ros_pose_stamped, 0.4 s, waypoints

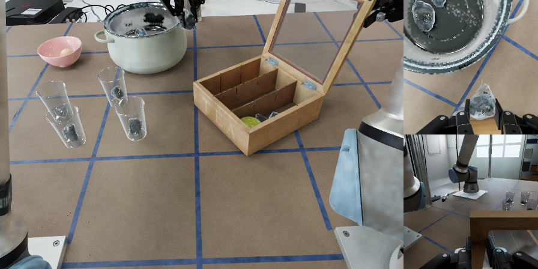R 463 -367 239, -50 82 -29, 86 52 0, 24. L 644 6 168, 5 -9 -100, 51 -86 10, 34. Camera -146 -13 534, 70 0 -71, -3 -100 -3
right_pose: {position: {x: 0.4628, y: -0.3670, z: 0.2393}, orientation: {x: -0.395, y: -0.699, z: -0.291, w: 0.520}}
right_gripper: {position: 0.0239}
left_pose: {position: {x: 0.6445, y: 0.0061, z: 0.1683}, orientation: {x: 0.963, y: 0.264, z: 0.011, w: 0.048}}
left_gripper: {position: 0.0343}

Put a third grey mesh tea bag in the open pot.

right_pose: {position: {x: 0.4629, y: -0.3670, z: 0.2393}, orientation: {x: -0.395, y: -0.699, z: -0.291, w: 0.520}}
right_gripper: {position: 0.0000}
left_pose: {position: {x: 0.7495, y: 0.1176, z: 0.1681}, orientation: {x: 0.964, y: 0.266, z: 0.000, w: 0.000}}
left_gripper: {position: 0.0000}
